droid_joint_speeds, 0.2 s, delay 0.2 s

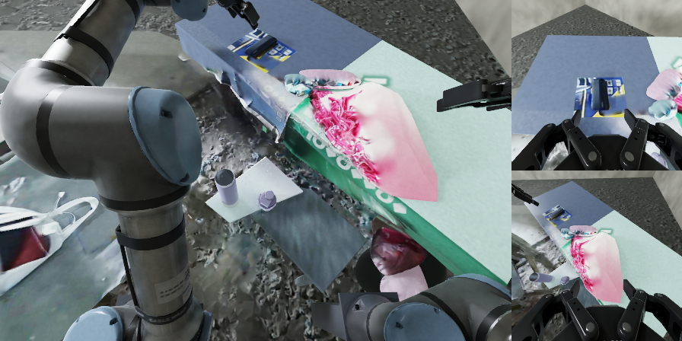R joints -71 -52 -112 -77 81 16, 370 -363 593, 50 1 -87, 1 -100 -1, 87. L joints -93 -128 -54 -63 70 37, 837 31 466, 37 -37 -85, -71 -71 0, 88. Camera 73 9 917, 46 -1 -89, -1 -100 0

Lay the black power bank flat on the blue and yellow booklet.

[0.00, 0.00, 0.00, 0.00, 0.00, 0.00, 0.00, 0.00, 0.00, 0.00, 0.01, 0.00, 0.00, 0.00]
